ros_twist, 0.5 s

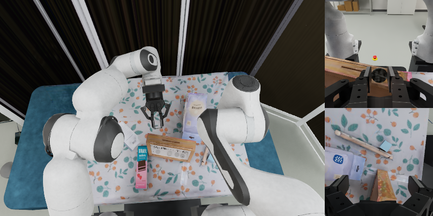R 322 -250 308, -4 -1 -100, -100 1 4, 85. L 390 -9 270, -92 -6 -40, -6 100 0, 23. Camera 44 -15 1080, 46 -2 -89, -7 -100 -1

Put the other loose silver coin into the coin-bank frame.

right_twist: {linear: {x: 0.000, y: 0.000, z: 0.000}, angular: {x: 0.00, y: 0.00, z: 0.00}}
right_gripper: {position: 0.085}
left_twist: {linear: {x: -0.076, y: -0.059, z: -0.035}, angular: {x: 0.04, y: 0.53, z: -0.41}}
left_gripper: {position: 0.000}
